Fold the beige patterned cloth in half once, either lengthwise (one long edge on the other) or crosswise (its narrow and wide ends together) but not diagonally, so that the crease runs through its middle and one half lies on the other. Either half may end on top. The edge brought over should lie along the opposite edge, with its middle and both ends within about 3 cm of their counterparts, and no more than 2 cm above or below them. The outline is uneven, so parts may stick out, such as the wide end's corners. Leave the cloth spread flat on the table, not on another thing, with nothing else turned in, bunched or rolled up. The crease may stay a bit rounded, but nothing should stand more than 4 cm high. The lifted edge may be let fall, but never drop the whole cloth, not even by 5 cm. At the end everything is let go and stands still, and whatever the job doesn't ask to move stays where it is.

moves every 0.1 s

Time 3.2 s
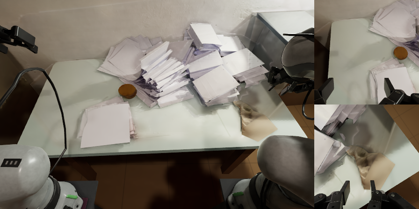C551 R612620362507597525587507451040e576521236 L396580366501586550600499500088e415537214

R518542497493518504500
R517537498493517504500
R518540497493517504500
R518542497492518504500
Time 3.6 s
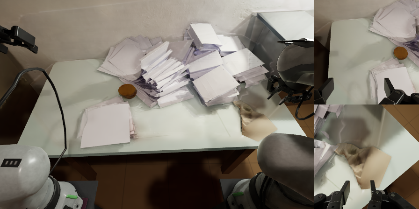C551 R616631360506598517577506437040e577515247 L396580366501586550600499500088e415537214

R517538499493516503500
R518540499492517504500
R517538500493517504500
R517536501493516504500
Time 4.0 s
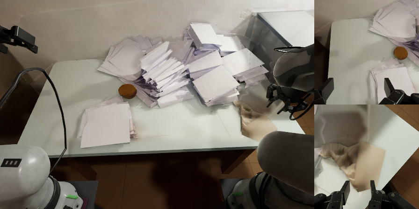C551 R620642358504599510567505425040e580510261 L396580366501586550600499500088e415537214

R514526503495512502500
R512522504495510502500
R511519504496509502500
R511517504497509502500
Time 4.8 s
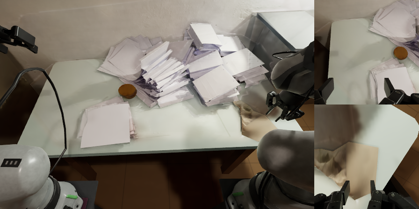C551 R624653356501600502555501416040e586508277 L396580366501586550600499500088e415537214

R508510504499506501500
R508510504499506501500
R507507504499505500500
R506505504499504500500
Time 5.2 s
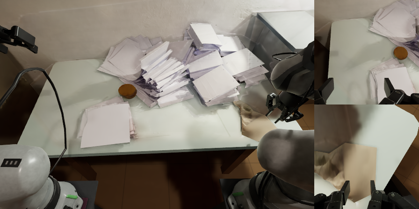C551 R625655356500600500552500414040e588507281 L396580366501586550600499500088e415537214

R505502504
R505501504
R504500504
R504500504
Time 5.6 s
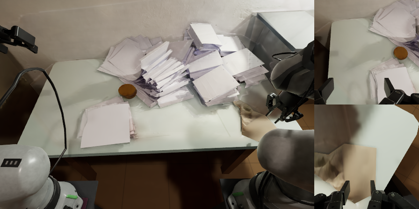C551 R625656356500600500551500414040e588508282 L396580366501586550600499500088e415537214

R504500503
R502501502
R501501501
hold
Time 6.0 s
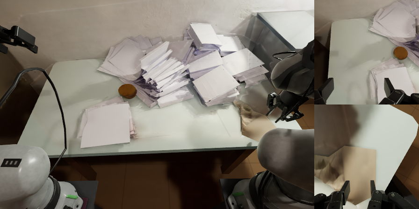C551 R626656357500600500550500413040e588508283 L396580366501586550600499500088e415537214

hold
hold
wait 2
R505513497
R511526493
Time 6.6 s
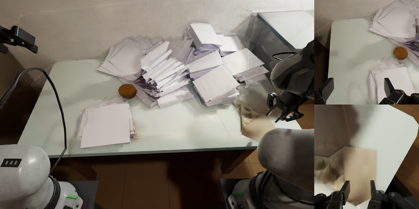C551 R627657357501600500549500413040e589508284 L396580366501586550600499500088e415537214

R512531491
R513536488
R513535488
R513532489
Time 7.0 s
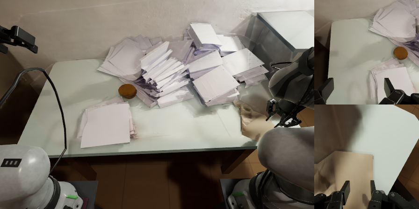C551 R630666355501600500548500412040e594509293 L396580366501586550600499500088e415537214

R512527491
R510520493
R508516495
R508513497
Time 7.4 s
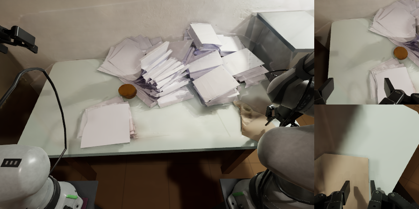C551 R631672354500600500548500412040e599511300 L396580366501586550600499500088e415537214

R507512497
R507511497
R507511497
R507511497
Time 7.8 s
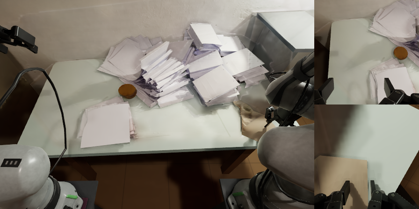C551 R632675353500600500548500412040e600512303 L396580366501586550600499500088e415537214

R506509497
R505506497500498500460
R504504497500498500460
R503504496500498500464
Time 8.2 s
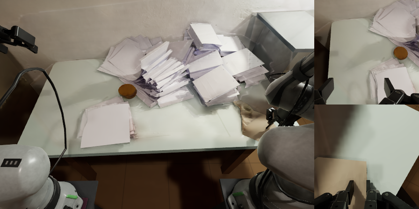C551 R633676354500600501548500412020e601513305 L396580366501586550600499500088e415537214

R502505495499498500474
R501504496499498500484
R500503496500497500491
R500503496500498500491
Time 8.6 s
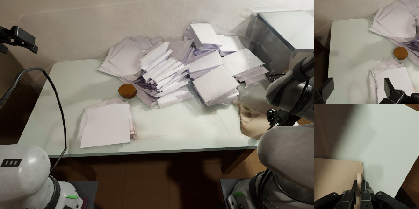C551 R633676353501600501549500413009e602513305 L396580366501586550600499500088e415537214

R500503496499498500491
R500503496
R500503496
R500502496
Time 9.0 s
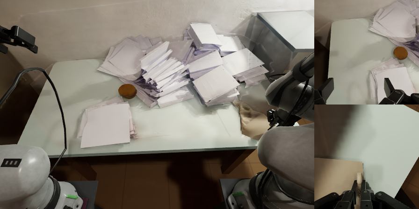C551 R634676353501600501550500413009e602513305 L396580366501586550600499500088e415537214

R500502496
R500502496
R500502496
R500502497
R500502497
R500502497
R500502497
R500502497
R500502497
R500502497
R500502497
R499502497
R499502497
R499502497
R500488497498501503491
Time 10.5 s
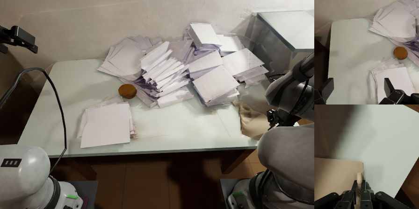C551 R634676353501600501550500413009e601513305 L396580366501586550600499500088e415537214

R500474497497501505491
R500455502496502508491
R501438510496504509491
R500429524498507509491
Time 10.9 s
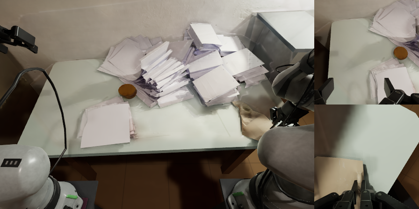C551 R634672353495600495549498413009e600511301 L396580366501586550600499500088e415537214

R498426533499509508491
R494438540499511507491
R490451544499512505491
R488466538499511503491
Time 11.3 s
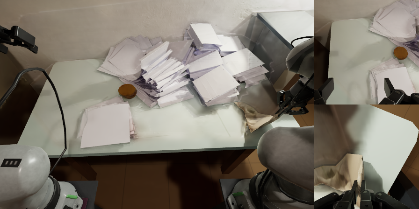C551 R634655363487599495541500409009e595509294 L396580366501586550600499500088e415537214

R484480541499511502491
R482489545499511501491
R482494544499511501491
R482502546499510499491
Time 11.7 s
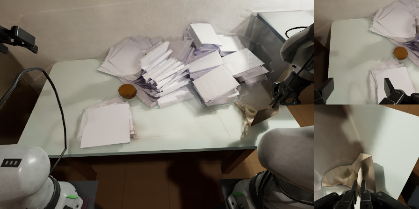C551 R631654373486599495533500406009e596510298 L396580366501586550600499500088e415537214

R482509547500510498491
R482513548500510497491
R483520545501509496491
R486522540502508495491
